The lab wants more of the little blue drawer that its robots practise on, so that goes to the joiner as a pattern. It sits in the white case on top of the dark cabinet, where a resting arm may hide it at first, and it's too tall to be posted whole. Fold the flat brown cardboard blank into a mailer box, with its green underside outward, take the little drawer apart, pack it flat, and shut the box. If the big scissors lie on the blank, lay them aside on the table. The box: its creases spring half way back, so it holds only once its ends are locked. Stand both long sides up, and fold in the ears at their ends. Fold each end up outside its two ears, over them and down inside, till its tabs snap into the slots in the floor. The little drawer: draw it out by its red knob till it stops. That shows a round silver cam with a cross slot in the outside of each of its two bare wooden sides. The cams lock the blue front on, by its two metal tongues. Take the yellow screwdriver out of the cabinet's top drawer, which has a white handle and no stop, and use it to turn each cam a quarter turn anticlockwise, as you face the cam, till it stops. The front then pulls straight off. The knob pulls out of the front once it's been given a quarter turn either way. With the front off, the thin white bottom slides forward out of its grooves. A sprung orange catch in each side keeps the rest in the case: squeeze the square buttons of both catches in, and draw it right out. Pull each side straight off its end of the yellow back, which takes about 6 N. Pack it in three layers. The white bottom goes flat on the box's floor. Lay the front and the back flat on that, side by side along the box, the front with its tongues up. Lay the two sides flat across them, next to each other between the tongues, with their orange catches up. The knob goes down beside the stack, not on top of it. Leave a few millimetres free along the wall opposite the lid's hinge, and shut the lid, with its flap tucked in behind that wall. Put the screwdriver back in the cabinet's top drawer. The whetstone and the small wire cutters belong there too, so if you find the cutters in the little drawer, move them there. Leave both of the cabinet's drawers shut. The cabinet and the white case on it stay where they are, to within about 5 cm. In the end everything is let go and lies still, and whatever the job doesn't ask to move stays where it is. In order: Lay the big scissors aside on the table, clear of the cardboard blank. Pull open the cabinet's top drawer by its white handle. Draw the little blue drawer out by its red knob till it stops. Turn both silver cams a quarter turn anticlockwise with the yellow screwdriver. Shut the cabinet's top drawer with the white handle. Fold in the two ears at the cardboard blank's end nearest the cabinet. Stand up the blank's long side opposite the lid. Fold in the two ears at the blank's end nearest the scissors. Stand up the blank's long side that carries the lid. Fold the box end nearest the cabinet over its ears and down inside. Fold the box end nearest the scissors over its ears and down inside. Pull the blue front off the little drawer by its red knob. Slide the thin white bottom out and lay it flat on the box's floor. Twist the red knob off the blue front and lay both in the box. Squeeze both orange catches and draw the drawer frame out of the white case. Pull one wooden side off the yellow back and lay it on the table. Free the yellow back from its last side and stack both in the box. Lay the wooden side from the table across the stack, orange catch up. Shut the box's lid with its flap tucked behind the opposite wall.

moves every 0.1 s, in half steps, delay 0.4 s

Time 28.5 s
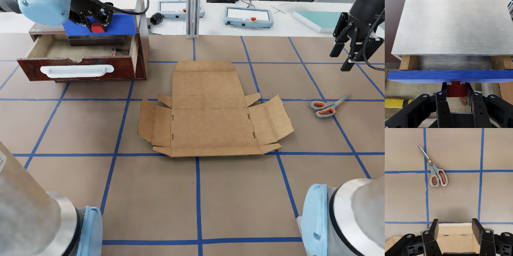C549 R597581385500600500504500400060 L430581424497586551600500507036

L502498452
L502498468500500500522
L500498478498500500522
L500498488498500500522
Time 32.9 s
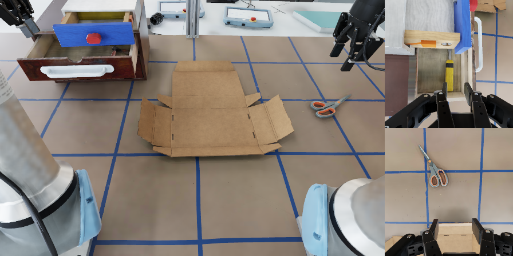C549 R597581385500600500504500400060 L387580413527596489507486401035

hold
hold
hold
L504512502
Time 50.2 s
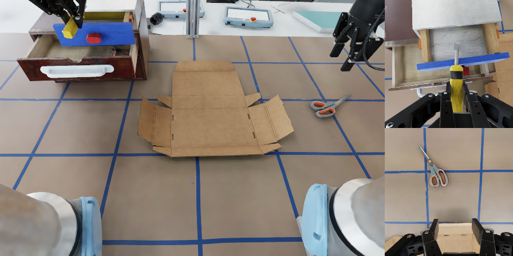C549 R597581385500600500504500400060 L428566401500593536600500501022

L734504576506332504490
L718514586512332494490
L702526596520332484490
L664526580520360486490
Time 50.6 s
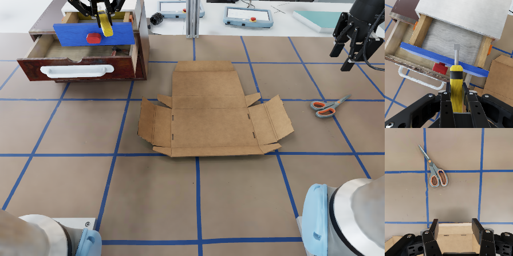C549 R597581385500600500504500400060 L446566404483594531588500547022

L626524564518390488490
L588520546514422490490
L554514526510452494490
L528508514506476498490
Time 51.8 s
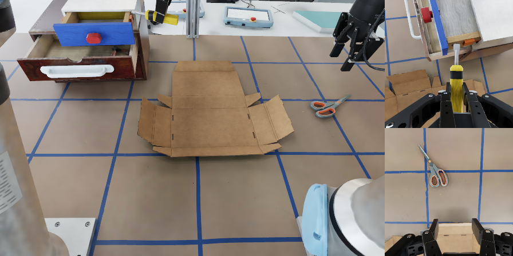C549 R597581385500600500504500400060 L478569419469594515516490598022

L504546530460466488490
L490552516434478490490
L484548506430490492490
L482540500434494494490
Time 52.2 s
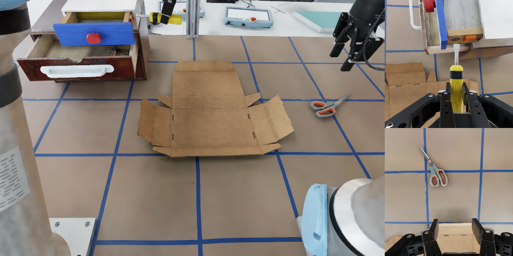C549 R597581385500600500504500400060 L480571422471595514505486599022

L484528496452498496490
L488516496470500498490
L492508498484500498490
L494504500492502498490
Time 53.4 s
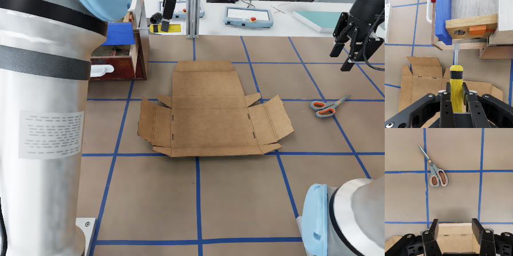C549 R597581385500600500504500400060 L479580425477594473490525596022

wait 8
L492500502
L484500502502500500490
L476498504504502500490
L470498504
L472500504
L476500502
L482500502
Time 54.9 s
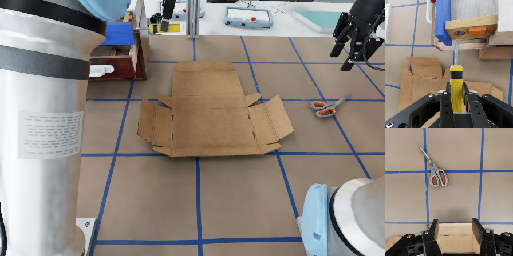C549 R597581385500600500504500400060 L479580425477594474490524596022

L484500500
L486500500
L486500500
L488502500
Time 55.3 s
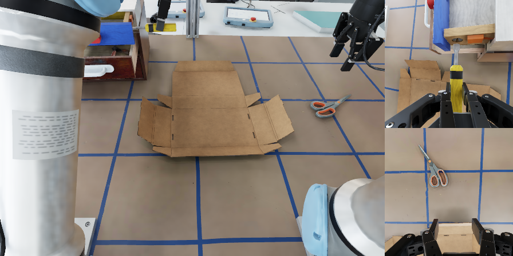C549 R597581385500600500504500400060 L476580426476594475491523597022

L488502500
L490502500
L492500502
L494500502
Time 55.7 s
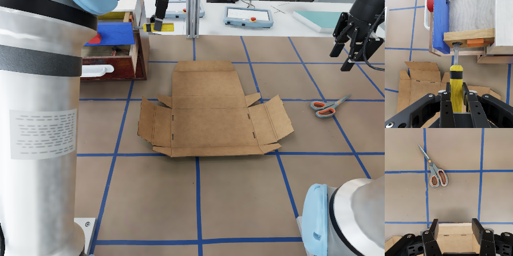C549 R597581385500600500504500400060 L474580425476594475491523597022

L496502502
hold
hold
L498502500512500502490
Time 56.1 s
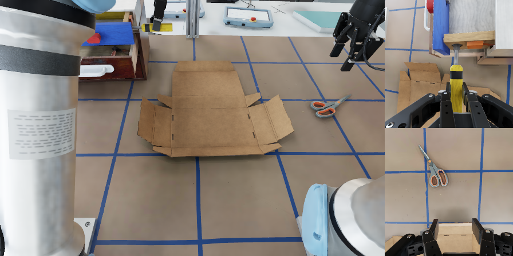C549 R597581385500600500504500400060 L473580425476594476491523597022

L498502500524502502490
L500500500538502504490
L502500500548502504490
L502500500558500506490
L500500502566500506490
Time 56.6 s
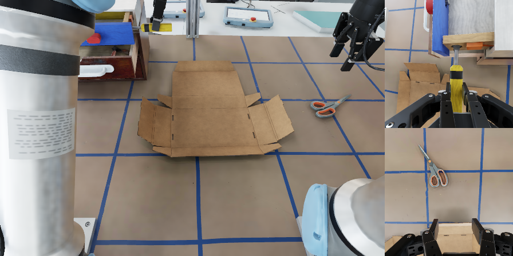C549 R597581385500600500504500400060 L473580426476594477491522597022

L500500500566500506490
L500500500564500504490
L500498500562500504490
L500498500562500504490
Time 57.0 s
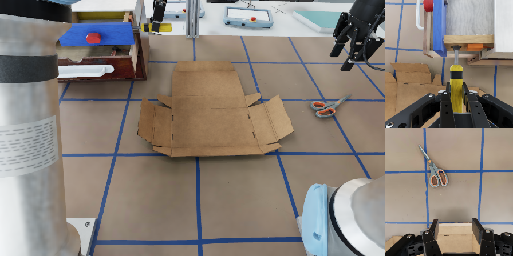C549 R597581385500600500504500400060 L473580426474597495491503600022

L502496500564498502490
L502496500566498500490
L502494500570498498490
L500492498574498496490
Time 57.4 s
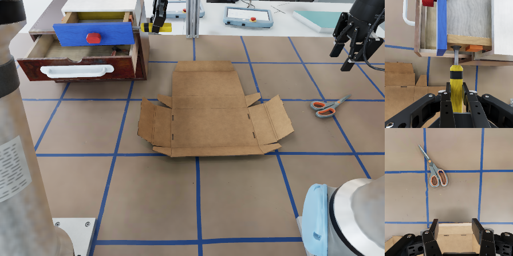C549 R597581385500600500504500400060 L473580427472594521492476597022

L500490498578498496490
L500488498580496494490
L500488496578496494490
L500488496576496494490
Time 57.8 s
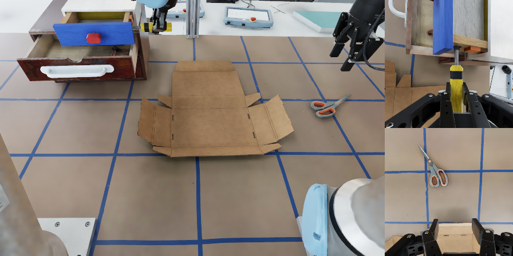C549 R597581385500600500504500400060 L473580427472586543492453588023

L500490496572494496490
L500492496568494498490
L500494496564494500490
L500496494560494500490
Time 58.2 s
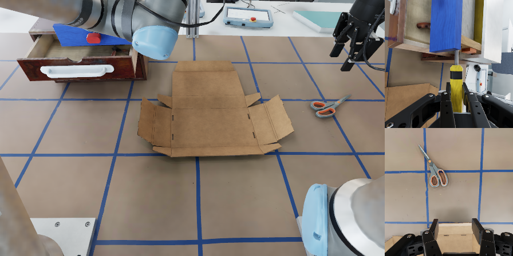C549 R597581385500600500504500400060 L473578428473565571489425565022

L500498494556494502490
L500498494554494502490
L500500496548496502490
L500500498544496502490
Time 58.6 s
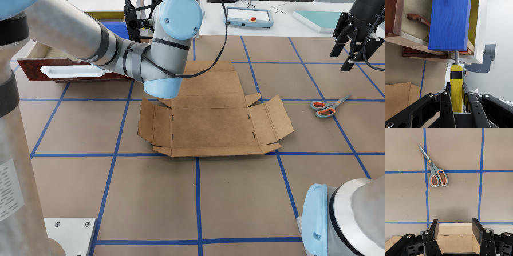C549 R597581385500600500504500400060 L473577428471542586487409540023

L500500498526498502490
L500502498510498500490
L500502498496500500490
L500504498488500500490
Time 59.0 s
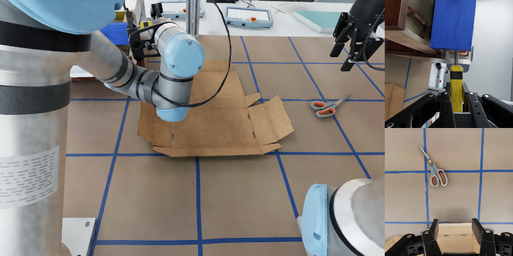C549 R597581385500600500504500400060 L472576428469522593487403519023

L506504500488502498490
L510502500490502498490
L516502500494502498490
L520502500
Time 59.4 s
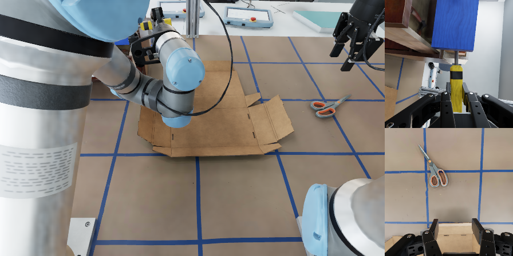C549 R597581385500600500504500400060 L472576427468515594488401512022

L530502502
L538498504
L532498504
L524502502
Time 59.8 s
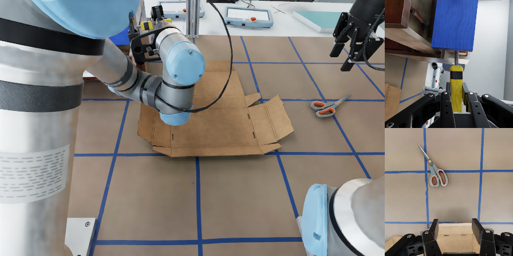C549 R597581385500600500504500400060 L473577427469519593487402516022

L516502502
L510502500
L506502500
L504502500
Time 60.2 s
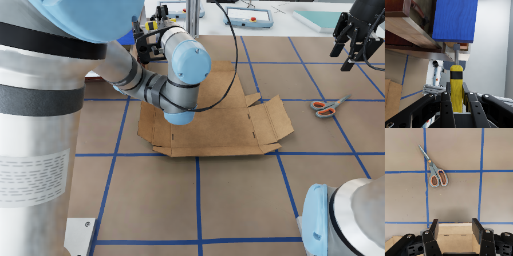C549 R597581385500600500504500400060 L476576428469520593487402516022

hold
hold
hold
hold
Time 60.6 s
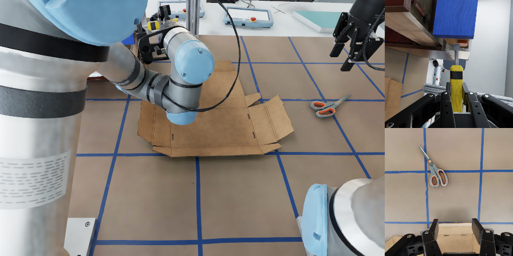C549 R597581385500600500504500400060 L478576428469520593487402516022

hold
L502500502488500502490
L504500502476500506490
L510498502448502510490
L514496500424502514490
L514496498416502512490
L512494496414502508490
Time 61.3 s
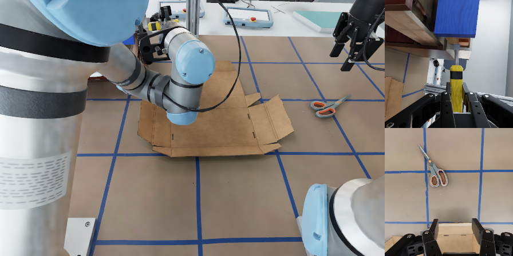C549 R597581385500600500504500400060 L478577428469521593487402518022

L510490492404502502490
L508486488392502496490
L506480486382500492490
L506476484374500490490
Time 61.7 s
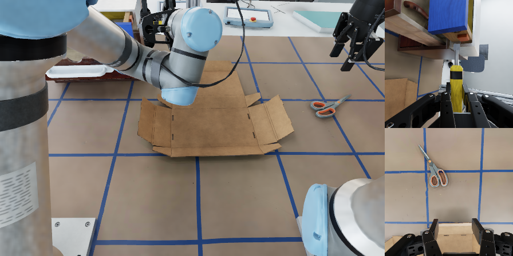C549 R597581385500600500504500400060 L480577429469543585492410543022

L504474482384498490490
L502472480396498490490
L500478480420498492490
L498482482446498494490
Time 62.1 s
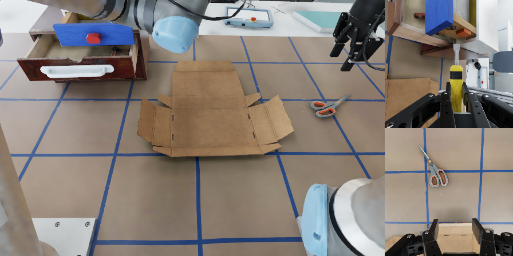C549 R597581385500600500504500400060 L482577429469571563494432573022

L498488486468498496490
L498494492484500498490
L498496496492500500490
hold
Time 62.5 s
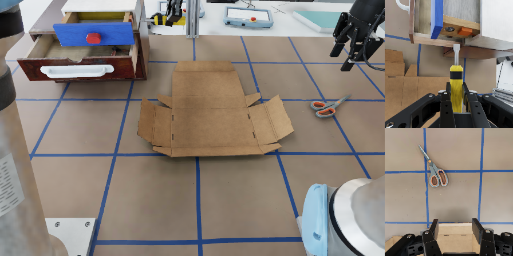C549 R597581385500600500504500400060 L483575428472591529492467594022

hold
hold
hold
hold
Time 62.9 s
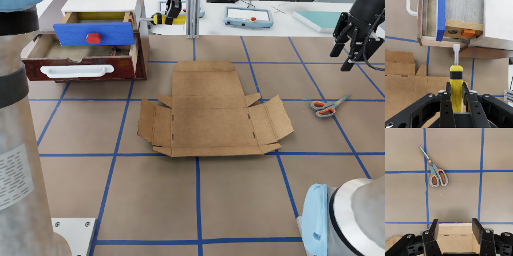C549 R597581385500600500504500400060 L483574427473594520491477597022

hold
L496496494498508502490
L490492486494516506490
L476480462486538514490
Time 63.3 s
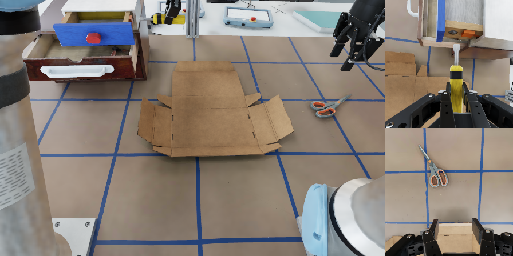C549 R597581385500600500504500400060 L482573427472594519491478597022

L464466442476558520490
L448458426468578528490
L436454416462590532490
L414458416470600528490
L398466420480606522490
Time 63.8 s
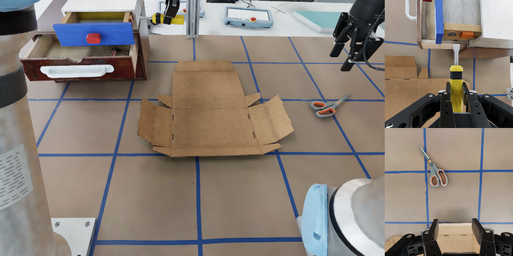C549 R597581385500600500504500400060 L481573425471594519498480598022

L372476426490612514490
L352486432496618508490
L340492436498624504490
L330496438500626502490
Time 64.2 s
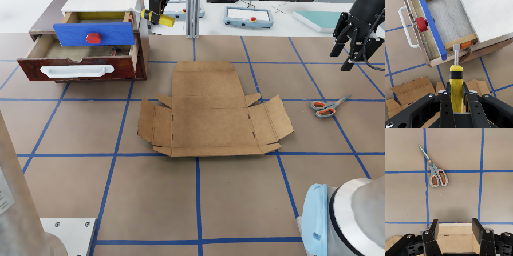C549 R597581385500600500504500400060 L474568416467593518535495594022

L328498442502628502490
L324500446502632502490
L320500460504634502490
L314500474504638500490
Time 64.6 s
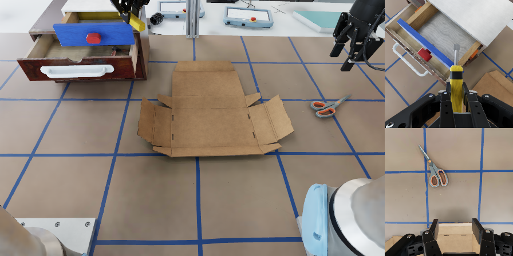C549 R597581385500600500504500400060 L457565408475593528574500567022

L308498490504642500490
L300498504504646500490
L292498514504650498490
L282496520504654498490
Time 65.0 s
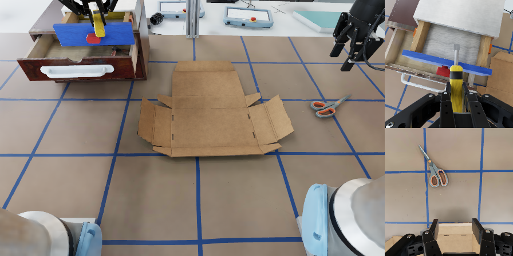C549 R597581385500600500504500400060 L438565403491593536597500525022

L282496532506656496490
L282500538506656496490
L296508550510656508490
L308518562516656518490
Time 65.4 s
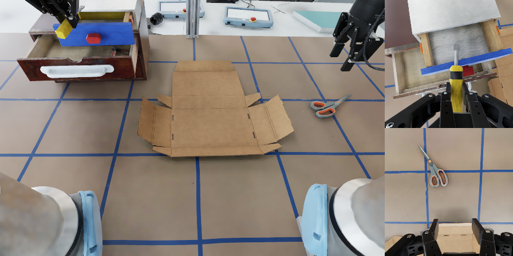C549 R597581385500600500504500400060 L420566402508593535598500479022

L328530574522650528490
L350540582526644534490
L386536568522614530490
L424528550516580522490
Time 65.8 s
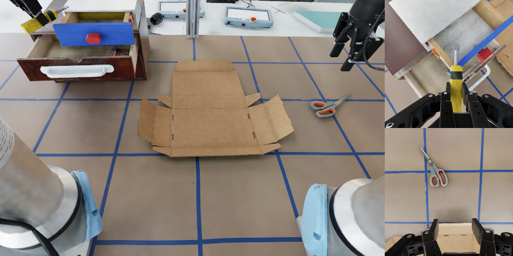C549 R597581385500600500504500400060 L401566406523593528577500436022

L456518530510546514490
L478508516504522506490
L490504508502510502490
L494500504
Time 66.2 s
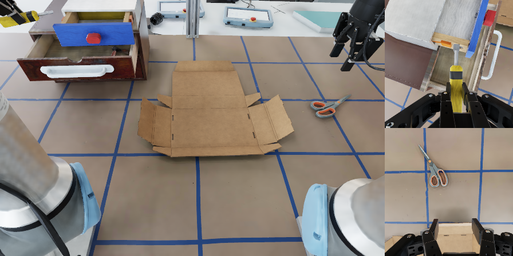C549 R597581385500600500504500400060 L384570414526594522532513406022

hold
hold
hold
L496504506502508504490
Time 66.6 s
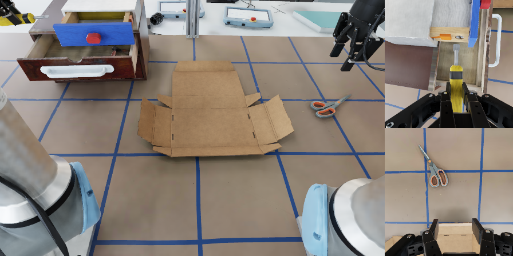C549 R597581385500600500504500400060 L380571417526594521518517403022

L490508514504516506490
L490508512504516506490
L492506510504512506490
L496504506502508504490
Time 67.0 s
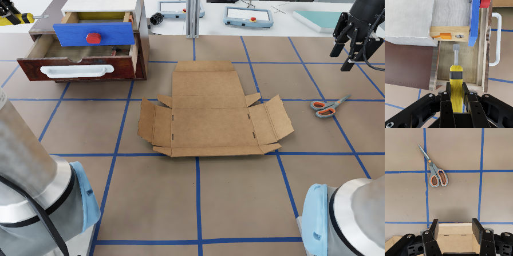C549 R597581385500600500504500400060 L379571417526594521516517403023

L498502504
hold
hold
hold
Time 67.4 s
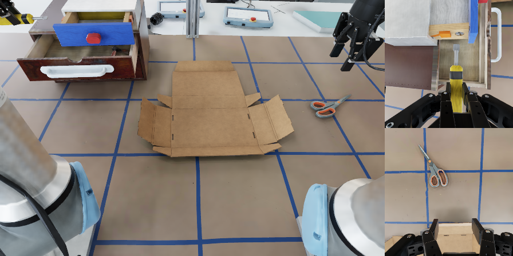C549 R597581385500600500504500400060 L378572418525595521510519402023

hold
hold
hold
hold
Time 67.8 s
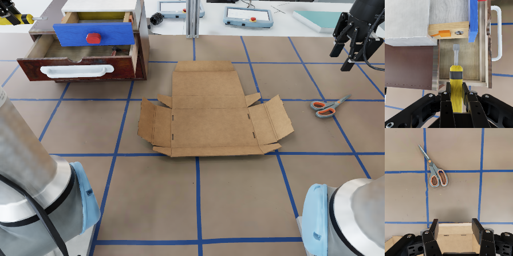C549 R597581385500600500504500400060 L378572418524595521509519402023

L502512498496498502490
L504522498490498506490
L510550496476498514490
L514574496466498522490
L522582494460498526490
L528586492458498528490
L550572488468502522490
L568558484478504518490
L580548482488506512490
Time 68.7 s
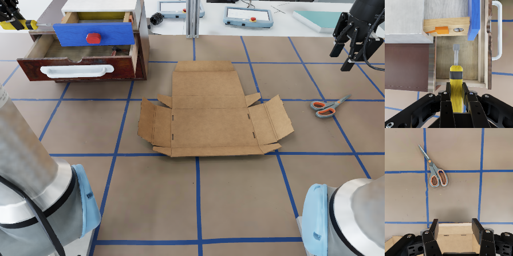C549 R597581385500600500504500400060 L379576418521597515509514401023

L586544480494506510490
L570552484498504494490
L552558488500502480490
L530568492502502468490
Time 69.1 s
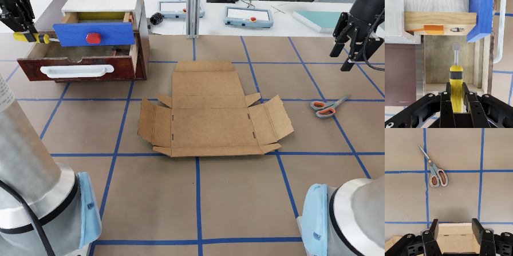C549 R597581385500600500504500400060 L384586417510600499508499400022

L516576494502502460490
L504570496502500468490
L498558496502500476490
L496546498500500484490
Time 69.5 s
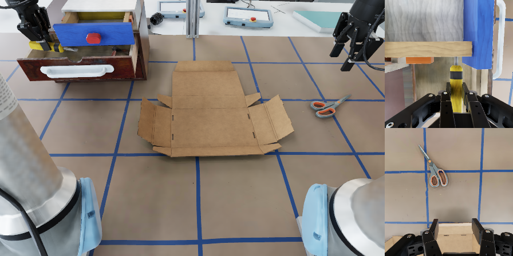C549 R597581385500600500504500400060 L393592415510599498506497400022

L494538498500500492490
L496526498500500496514
L498518498500500498512
L500512498500500498512
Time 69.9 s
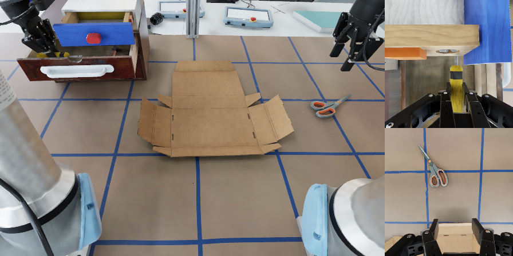C549 R597581385500600500504500400060 L394600415524597498505497400022

L500508498500500498512
L500504498500500498505
L500504498
hold
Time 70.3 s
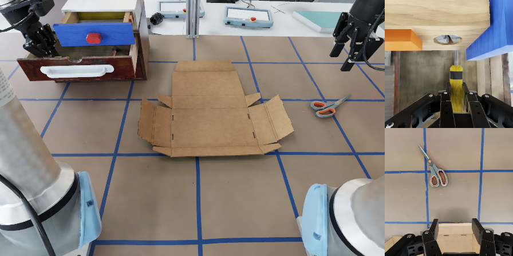C549 R597581385500600500504500400060 L393604415526597499505497400026

hold
hold
hold
hold
